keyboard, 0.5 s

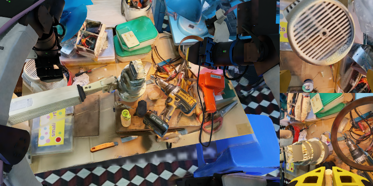R 164 461 317, -53 74 42, 84 52 15, 8. L -252 524 333, -25 95 17, -23 -23 94, 94. Camera 734, 4 92 40, 100 -4 0

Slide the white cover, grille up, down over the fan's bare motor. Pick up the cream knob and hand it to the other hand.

R> d1 r2 w1 i1 l1 x8 L> d1
